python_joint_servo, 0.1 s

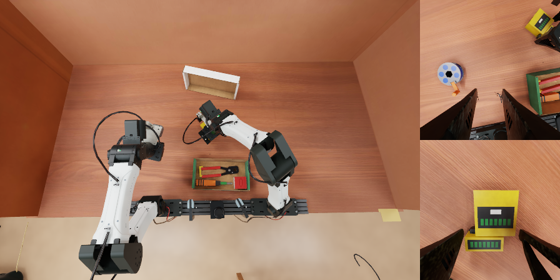R joints 37 119 81 -38 0 -3, 349 13 23, 19 15 -97, 64 -77 1, 92. L joints 0 64 53 -60 5 15, 234 240 150, 33 -8 -94, -25 -97 -1, 41. Camera 39 25 878, 30 0 -95, -1 -100 0
right.servo_j([0.650, 2.072, 1.418, -0.671, -0.005, -0.052])
right.gripper.move(0.092)
left.servo_j([0.003, 1.110, 0.923, -1.048, 0.086, 0.262])
left.gripper.move(0.041)

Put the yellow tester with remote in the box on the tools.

right.servo_j([0.652, 2.085, 1.434, -0.688, -0.008, -0.050])
right.gripper.move(0.093)
left.gripper.move(0.040)
